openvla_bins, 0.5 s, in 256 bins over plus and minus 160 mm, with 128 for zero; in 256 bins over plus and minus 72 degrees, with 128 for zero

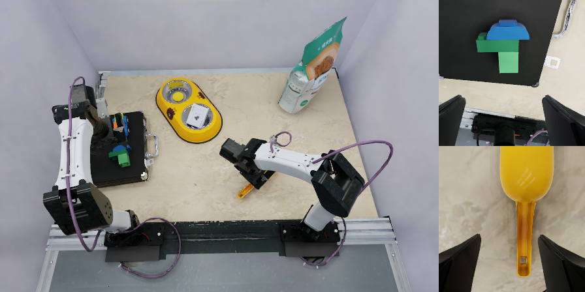R 117 110 977, 27 16 95, 68 66 -31, 66. L -364 3 893, -7 19 98, 96 -25 12, 85. Camera 979, -1 -46 -89

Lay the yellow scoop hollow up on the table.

130 134 133 128 128 128 196 128 128 128 128 128 128 255
